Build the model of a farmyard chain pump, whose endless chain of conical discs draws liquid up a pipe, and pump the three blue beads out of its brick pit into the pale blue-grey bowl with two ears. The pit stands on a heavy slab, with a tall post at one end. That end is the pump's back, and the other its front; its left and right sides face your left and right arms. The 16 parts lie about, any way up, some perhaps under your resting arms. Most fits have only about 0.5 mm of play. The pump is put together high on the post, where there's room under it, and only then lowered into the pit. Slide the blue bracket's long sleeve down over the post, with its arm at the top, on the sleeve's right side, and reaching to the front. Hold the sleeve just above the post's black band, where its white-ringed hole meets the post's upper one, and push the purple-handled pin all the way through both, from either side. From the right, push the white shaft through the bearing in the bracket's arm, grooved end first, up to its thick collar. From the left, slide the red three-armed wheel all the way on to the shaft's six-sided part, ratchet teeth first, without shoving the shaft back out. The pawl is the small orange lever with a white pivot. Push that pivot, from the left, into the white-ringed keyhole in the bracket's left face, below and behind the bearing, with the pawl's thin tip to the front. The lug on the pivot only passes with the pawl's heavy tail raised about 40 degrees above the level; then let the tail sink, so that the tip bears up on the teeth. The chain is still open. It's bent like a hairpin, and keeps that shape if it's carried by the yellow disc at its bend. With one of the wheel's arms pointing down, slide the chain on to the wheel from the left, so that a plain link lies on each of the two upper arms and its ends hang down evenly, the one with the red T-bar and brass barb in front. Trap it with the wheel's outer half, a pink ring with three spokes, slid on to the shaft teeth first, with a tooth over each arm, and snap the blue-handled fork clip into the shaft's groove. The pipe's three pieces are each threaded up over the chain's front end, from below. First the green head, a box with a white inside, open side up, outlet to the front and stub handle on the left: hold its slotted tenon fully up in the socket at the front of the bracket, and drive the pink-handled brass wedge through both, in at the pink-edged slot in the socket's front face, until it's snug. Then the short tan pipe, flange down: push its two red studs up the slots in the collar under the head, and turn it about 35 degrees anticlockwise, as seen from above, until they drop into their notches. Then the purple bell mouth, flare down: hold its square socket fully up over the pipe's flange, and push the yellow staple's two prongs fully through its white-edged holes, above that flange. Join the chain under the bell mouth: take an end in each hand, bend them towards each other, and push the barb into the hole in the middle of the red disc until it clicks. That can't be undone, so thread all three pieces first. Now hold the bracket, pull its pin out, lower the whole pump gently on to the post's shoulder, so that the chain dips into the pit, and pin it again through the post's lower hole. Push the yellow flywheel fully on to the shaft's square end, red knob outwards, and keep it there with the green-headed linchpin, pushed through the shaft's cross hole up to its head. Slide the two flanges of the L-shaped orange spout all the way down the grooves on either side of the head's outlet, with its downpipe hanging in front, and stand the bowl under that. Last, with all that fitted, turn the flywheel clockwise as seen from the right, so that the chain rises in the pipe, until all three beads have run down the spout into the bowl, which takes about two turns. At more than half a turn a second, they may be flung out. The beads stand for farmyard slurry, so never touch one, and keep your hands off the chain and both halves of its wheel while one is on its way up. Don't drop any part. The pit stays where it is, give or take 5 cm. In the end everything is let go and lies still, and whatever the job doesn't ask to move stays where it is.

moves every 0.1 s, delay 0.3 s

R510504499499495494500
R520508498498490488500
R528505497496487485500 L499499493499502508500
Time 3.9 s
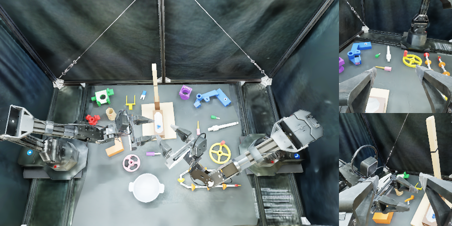C565 R496680318430493571566531568061 L487712329598510519520490403061

R530505495495486485500 L498500486498505516500
R530507493495485485500 L493492481499507519495
R529507492495485485500 L489487478500508520495
R529508492495485484500 L481484478500507520495
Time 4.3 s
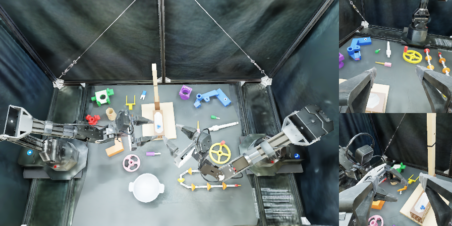C565 R501683319424504565564522573061 L487713329597515519521490403061

R529509492495485484500 L475483479500507520500
R528509492495486485494 L469482481501507519500
R527509493495487486494 L466482483502507518500
R519507495496491490500 L474483488502505513500
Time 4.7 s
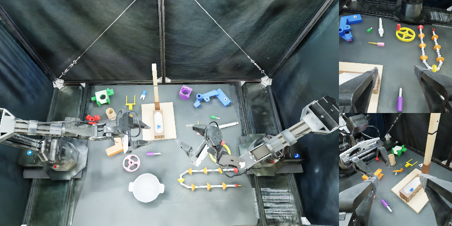C565 R513687318417525549553511584061 L481712321589544510515491402055

R516507497496492491500 L473484490502504512500
R517507497496492490500 L468483491502504512500
R518506496496491490500 L465482491501504512500
R518507496496491490500 L464482492501504512495
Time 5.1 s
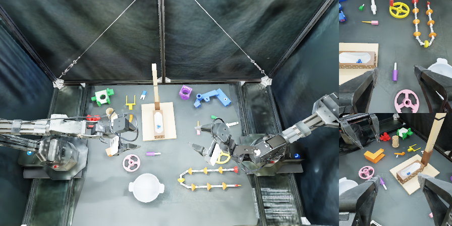C565 R522689316416541536541506591056 L469709316577563504510494401054

R517507495496492490500 L463483493502504511495
R516507495496492490500 L461484494502504511500
R511505495496494493500 L473486496502504508500
R512504497496495493500 L473487497502504508500
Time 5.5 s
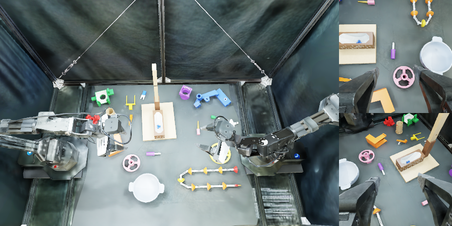C565 R529692316419552526532502595056 L456705313566575502508495400051

R514505496496493492500 L468486497502503508500
R516504495496492491500 L462485496502503509500
R510502496496495493500 L473488497501503507500
R514503495496493491500 L487491499501501503500
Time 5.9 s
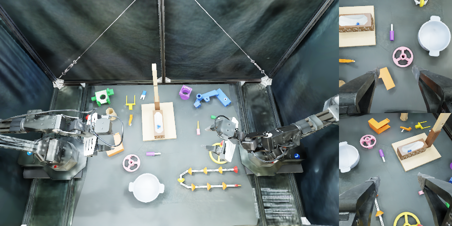C565 R534694315423562518524501597056 L444702311555583500505497400050

R520503494495490488500 L497494500
R514499496496493492500 L501495500
R512499495495494493495 L503494499
R513500493496492492495 L502494499
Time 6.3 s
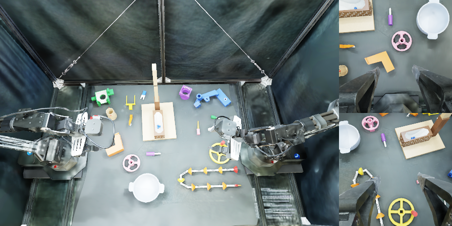C565 R541698315431572510514500599056 L435699310548588500503498400050

R514500494496492491500 L502494499
R507497496496495495500 L502496500
R504496495496496496500 L501498500
R504496495497496497500
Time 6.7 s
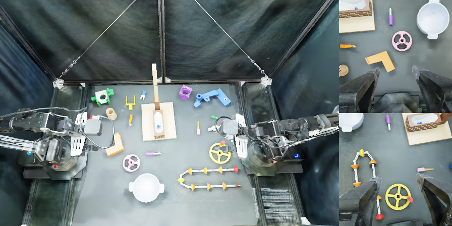C565 R548700314440580502505501600052 L435699310549587500503499400050

R505496495497496497500
R505496496497496497500
R504496497497497497500
R503496496497497497500
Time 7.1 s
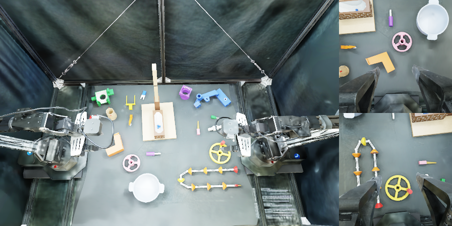C565 R551701314446584498499502600052 L435698310549587500502499400050

R502497496498497497500
R499496496498498499500
R496495497
R495494497
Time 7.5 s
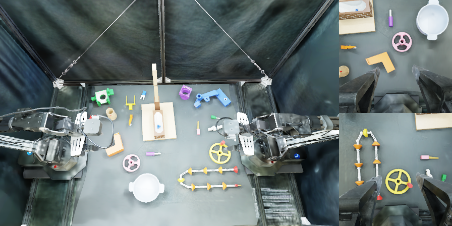C565 R555702314451587494495504600052 L435698310549587500502499400050

R495494498
R495495498
R495495497
R496496498
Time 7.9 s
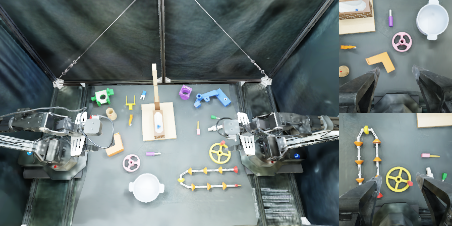C565 R555702314453588493494504600052 L435698310549587500502499400050

R497498499
R498499499
hold
hold
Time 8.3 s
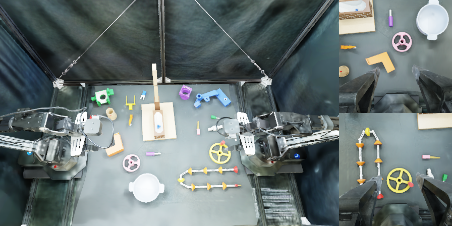C565 R555700313452587493494505600052 L435698310549587500502499400050

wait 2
R498506512499508498500 L503491502499495494500
R496512524499516497500 L506483505498489489500
R495516533499522495500 L507477506498486485500
R496519535499522494500 L507475506498485484500
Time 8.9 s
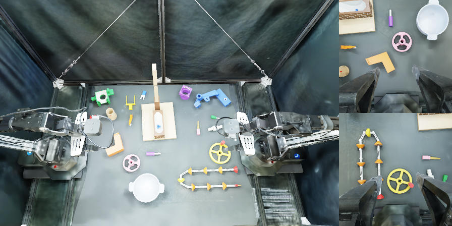C565 R554700313452587492495506600052 L435698310550587501504499400050

R497522534498522494495 L507474506498485483500
R498522535498523494495 L507474507499485483500
R498522534498523494500 L507475507500486484500
R499522534499522494500 L507475507500486484500
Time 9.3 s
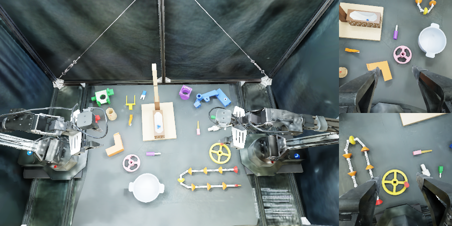C565 R552703322454589501515507599052 L437692311560579507519494402050

R499521534499522494500 L507475508500485484500
R498520534499522494500 L507473509500485484500
R497518534499522494500 L507475509500485485500
R496515534499522495500 L507475510501484484500
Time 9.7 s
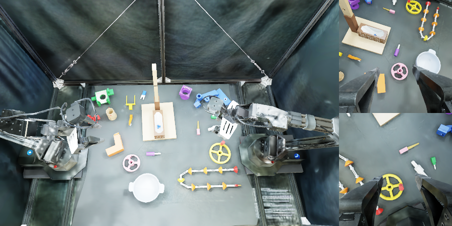C565 R550710334461592510543508590047 L440684313572567518537485408050

R496515535499522496495 L506475509501485485500
R497515535499522496495 L507475509501485485500
R497514535500522496500 L507474511501483485495
R497514534500522495500 L507474510501483485495
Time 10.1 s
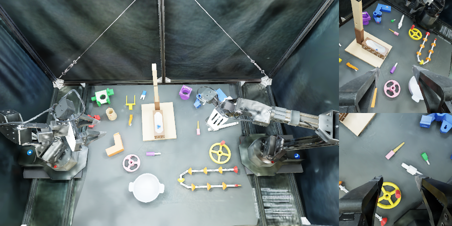C565 R548718346474595518568505573046 L443675315580551533552471419050

R496513534500522495500 L506474509502483485500
R497513535499522495500 L506474509501483485500
R498513534499522495500 L504482506502489490500
R499513535499522495500 L501491504503495496500
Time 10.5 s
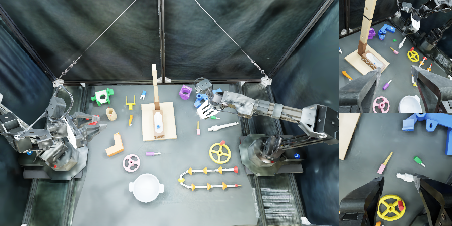C565 R546723356483596522584502554043 L446668317580539546559461430046

R498512534500522495495 L500496503503498499500
R499512534500522495495 L500498503
R499512533500522495500 L500498502
R498510534499523495500 L500498502
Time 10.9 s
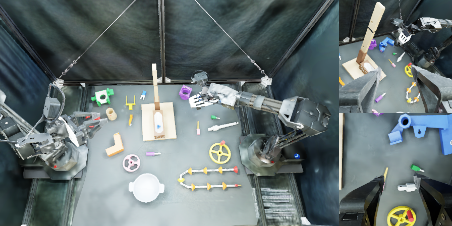C565 R543730369497597523596496526042 L448662318577529557563452439045

R499509533499522495500
R500508529500519496500
R501504522501515497500
R503504515501509498500
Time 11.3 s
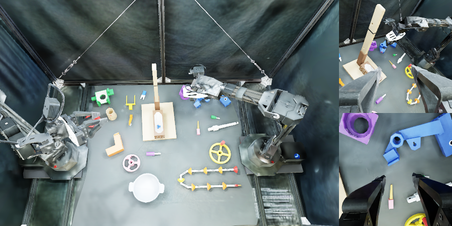C565 R540736380510598520600490499039 L448662319577528558563453439045

R504505510501505499500
R506504508501504499500
R505502507501503500500
R505501506502503500500
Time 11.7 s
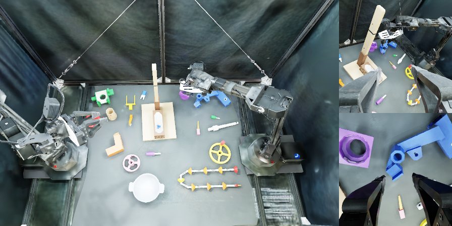C565 R540741387517597517598486484039 L448661319577527558564453439045

R505501506502503500500
R505500505502503500500
R505500505
R506498504
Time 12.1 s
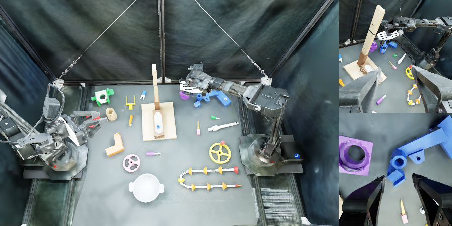C565 R540744389518597516597485481039 L448661319576527558564453439045

R505495503
R505494502
R504494501
R504493501
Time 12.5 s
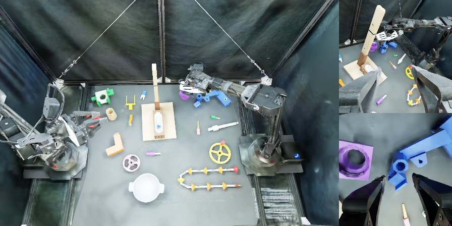C565 R540746390518597516597486480039 L448661319576527558564453439045

R504494501
R503494500
R502495500
R502496499
hold
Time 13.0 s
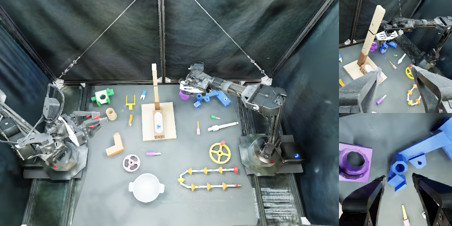C565 R541746390518597517597485479039 L448661319576527558564453438045

hold
hold
hold
hold
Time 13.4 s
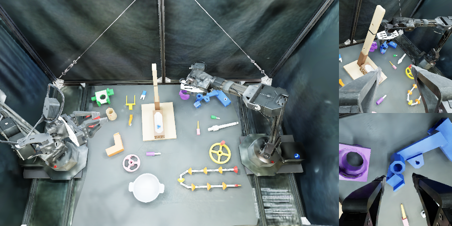C565 R541745390518597517597486479039 L448661319576527558564453438045

R502508503
R504515505
R506519506499501500500
R504516504
R504518502
R503518500
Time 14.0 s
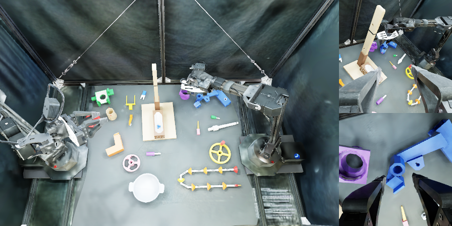C565 R542746391517597518597487479039 L448661319576527558564453438045

R503518500
R504517501
R504516501
R504516500
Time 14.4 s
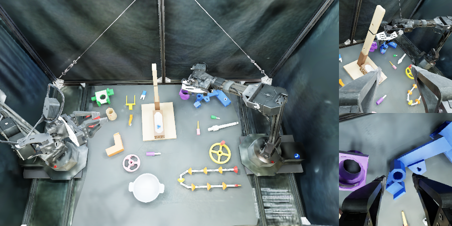C565 R543750392517597518597487478039 L448661319576527558564453438045

R503516500
R502514500
R502511500
R502509499
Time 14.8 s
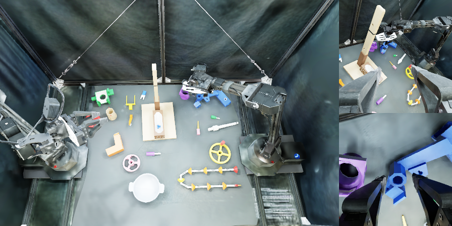C565 R544752393517597518597488478039 L448661319576527558564453438045

R501508500
R501508499
R501508499
R501506499
R500503500
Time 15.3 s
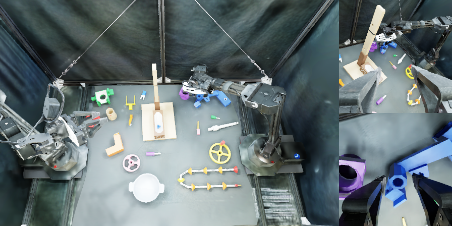C565 R544753393517597517597487478039 L448661319576527558564453438045

hold
hold
hold
hold
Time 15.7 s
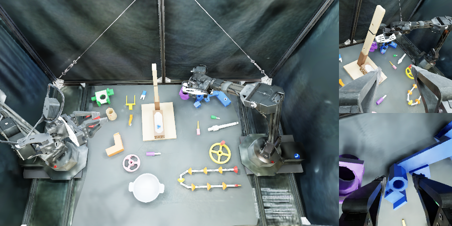C565 R544755393518597516597486478039 L448661319576527558564453438045

R500500500500500500476
R500499500501500500476
R500500500500500500486
R500500500500500500489
R500500500500500500489
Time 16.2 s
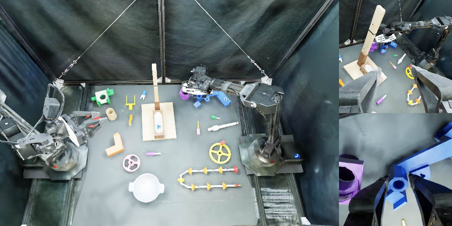C565 R544755393518597516596486478028 L448661319576527558564453438045

R500500500500500500489
R500496500
R499493499
R500482499
R498470501
R497460503
R496454504502500502490
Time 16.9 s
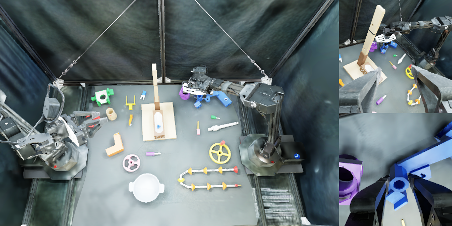C565 R545755392519597516596485477027 L448661319576527558564453438045

R496466503502500502490
R496478503502500503490
R496487502502499503490
R496488503502499502490
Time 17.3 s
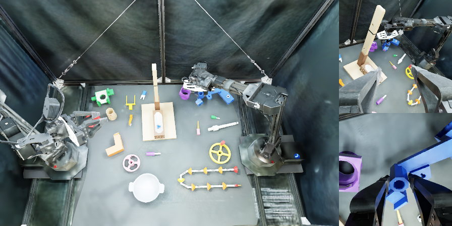C565 R545746392521597515596483477027 L448661319576527558564453438045

R497489503
R496489503502499502490
R498491503
R499494502
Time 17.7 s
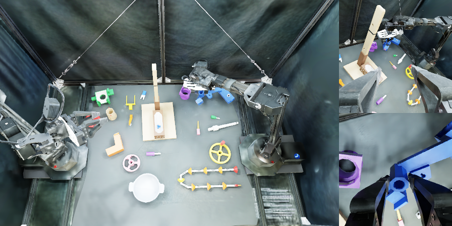C565 R545744392520597515596483477027 L448661319576527558564453438045

R500497501
hold
hold
hold
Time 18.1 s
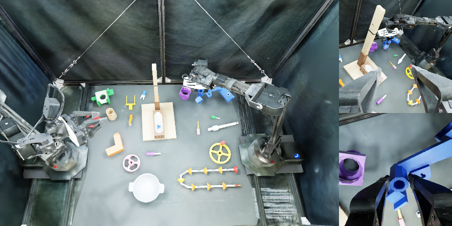C565 R544742393519597516596485478027 L448661319576527558564453438045

hold
R493478495503496507490
R486456489505491513490
R483443484506489518490
R482445479505487518490
R480447478505487518490
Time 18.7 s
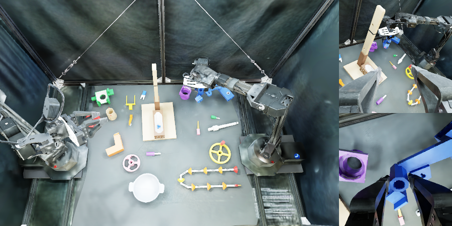C565 R543737393513597519597490480027 L448661319576527558564453438045

R480449478505487518490
R480452478504487518490
R479453479505486518490
R478454480505487518490
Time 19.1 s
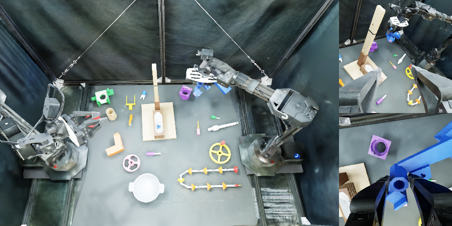C565 R537715388487595527599515495027 L448661319576527558564453438045

R477453481505487519490
R475453481505487519490
R475452482506487519490
R475454483506487519490
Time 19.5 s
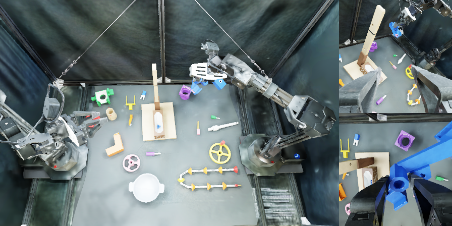C565 R531696381463588529593535512027 L448661319576527558564453438045

R474454482505486520490
R474456482505486520490
R475456484505487520490
R476458485505488520490
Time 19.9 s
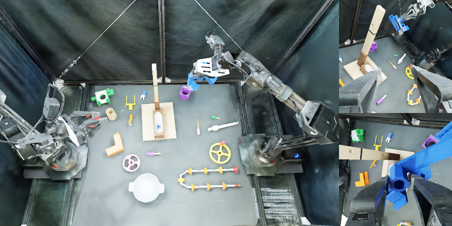C565 R525681376442577529582551527027 L448661319576527558564453438045

R477459486505488520490
R477460486505488520490
R476461487504487520490
R476462487504488520490
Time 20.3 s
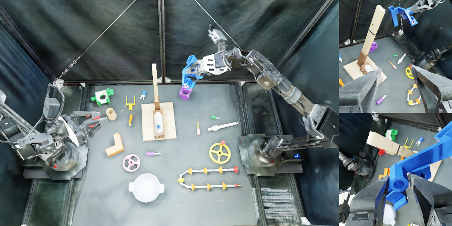C565 R517663368420557521559567545027 L448661319576527558564453438045

R477463487504488520490
R477464487504488521490
R477465487503488521490
R477469488502488520490
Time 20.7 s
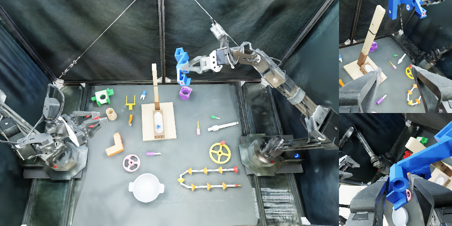C565 R512650363408538511538573557027 L448661319576527558564453438045

R476471489502488519490
R477484491501489517490
R478495493500491514490
R483503497498494508490
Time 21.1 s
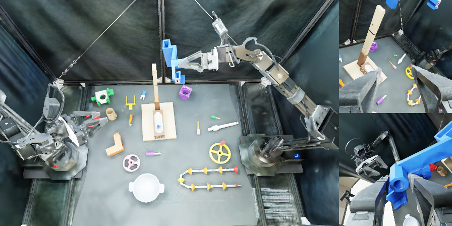C565 R505634355401512497506573568027 L448661319576527558564453438045

R485515501495496503490
R488520504495498500490
R489523506495499498490
R490523505495499498490
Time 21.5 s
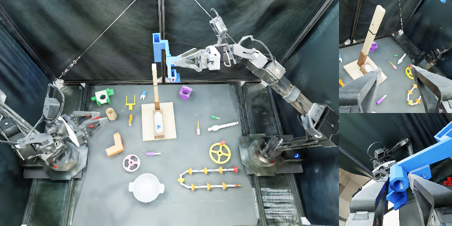C565 R502628351401496487488568572027 L448661319576527558564453438045

R490523505496500498490
R491522505496500499490
R491517504496500499490
R492513503495499499490
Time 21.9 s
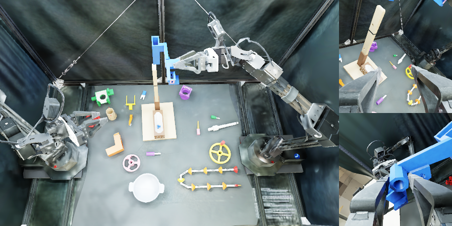C565 R501631351401495487487569571027 L448661319576527558564453438045

R492511502496499499490
R493511502496499499490
R492511502496499499490
R492512503496499499490
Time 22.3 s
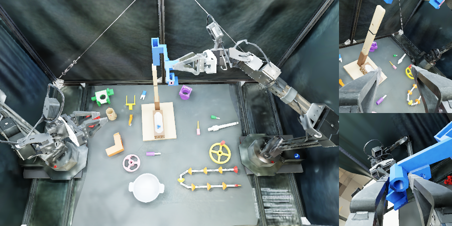C565 R501633352401495487488569571027 L448661319576527558564453438045

R493511502497499499490
R495508502
R497504502
R499501501
hold
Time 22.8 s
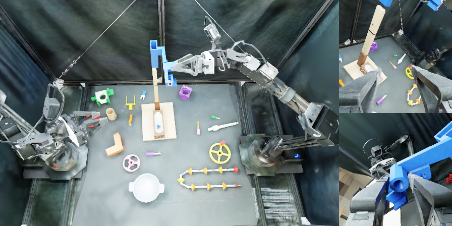C565 R500635352401495486487571569027 L448661319576527558564453438045

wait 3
R499502500
R498504501500500499490
R499506500
R499506500
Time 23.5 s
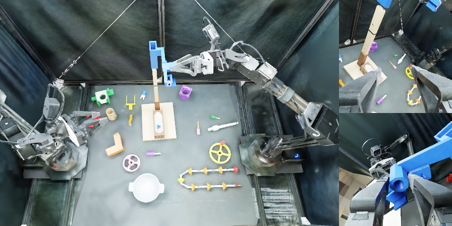C565 R499636352401496486487572569027 L448661319576527558564453438045

R500504500
hold
hold
hold
